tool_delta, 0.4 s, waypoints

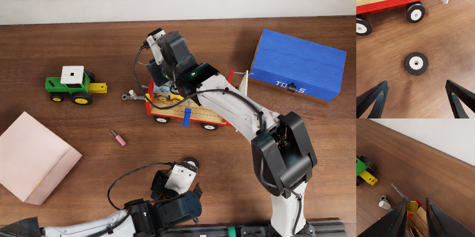R -61 733 460, -45 64 62, 81 1 59, 26. L 15 823 138, 32 69 64, 89 0 -45, 81. Camera 898, 0 93 36, 100 0 0

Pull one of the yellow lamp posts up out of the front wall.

R498500500500499500479 L500500500500500500499
